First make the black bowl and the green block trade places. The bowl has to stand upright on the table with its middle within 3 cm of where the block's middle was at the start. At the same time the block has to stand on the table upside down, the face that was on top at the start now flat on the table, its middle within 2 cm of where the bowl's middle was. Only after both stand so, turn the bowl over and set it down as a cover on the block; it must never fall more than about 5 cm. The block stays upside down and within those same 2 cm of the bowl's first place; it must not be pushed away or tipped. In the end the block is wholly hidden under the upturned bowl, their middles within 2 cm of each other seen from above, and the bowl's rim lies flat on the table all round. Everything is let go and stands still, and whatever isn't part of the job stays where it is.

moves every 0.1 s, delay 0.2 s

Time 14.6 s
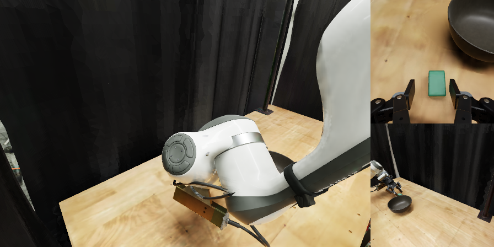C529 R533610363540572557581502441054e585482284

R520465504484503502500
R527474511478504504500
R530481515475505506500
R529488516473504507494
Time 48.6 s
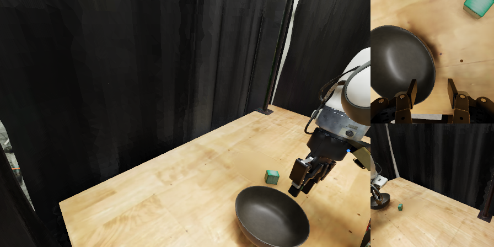C529 R574597336476596489587526542049e639446291

R495521499
R496520500
R496522501501499497500
R496521501501499497500
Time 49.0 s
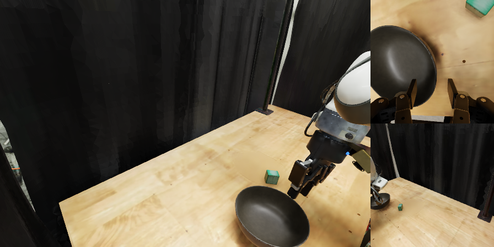C529 R573599335474596488587529540049e636446290

R496519501501499497500
R497518501501499497500
R498516501
R499514501
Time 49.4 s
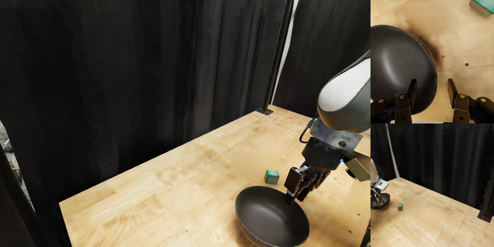C529 R572603335475596488587528541049e628448290

R499514501
R500514501
R500512501
R501511502
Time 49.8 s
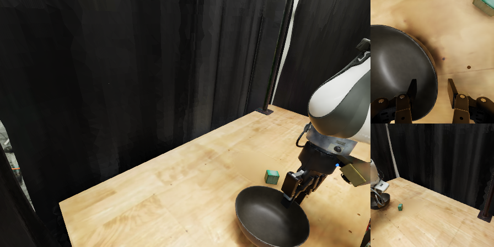C529 R571606334476596488587527541049e624450290

R501509502
R502507502
R502505502501500499460
R503504502501500499460
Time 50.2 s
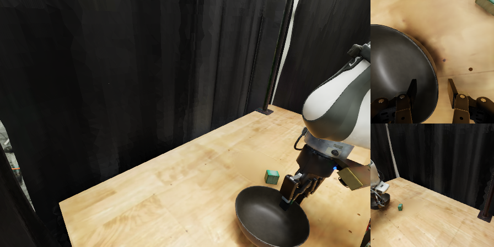C529 R570608334476596488587526542049e621451290

R503504502501500499460
R503504502501500499464
R503504502501500499474
R502503502501500499484
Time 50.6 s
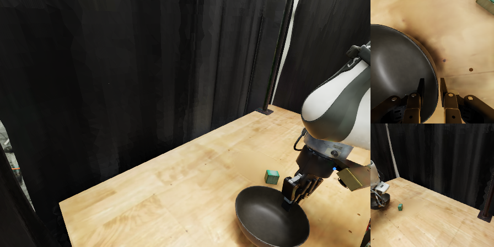C529 R570608334477596488587526542021e621451290

R500501502501500500495
hold
hold
hold
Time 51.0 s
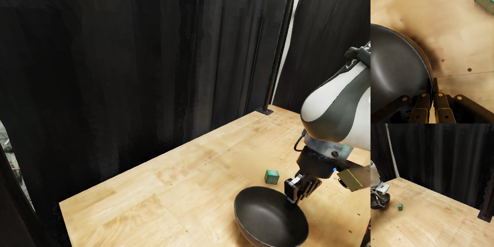C529 R571609334477596488587526542005e620452291

hold
hold
hold
hold
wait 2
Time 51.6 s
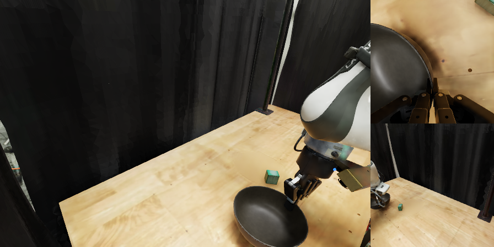C529 R571609335477597488587526542005e620452291

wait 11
R501497500500501499496
R501493500
R502486499497504497496
R502479496495506495496
R502473493491511493495
R502468488488514492495
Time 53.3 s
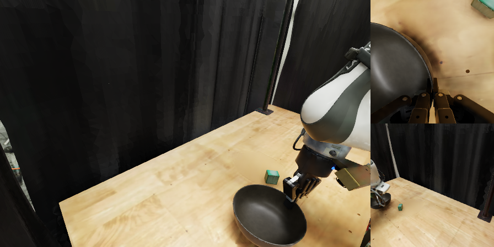C529 R571609336479597490588523541005e621452291

R502466483484516491496
R499464481482518491496
R498465481481519491496
R498466483481519490496
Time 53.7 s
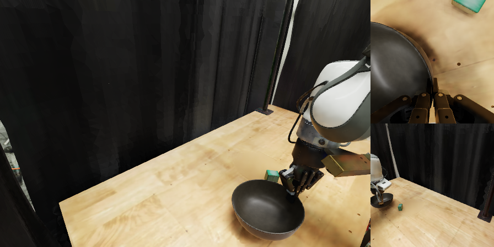C529 R573605337489598485595515526005e624450291

R499468485480518489496
R500470487480518488496
R501472491480517487496
R503474495480517486496
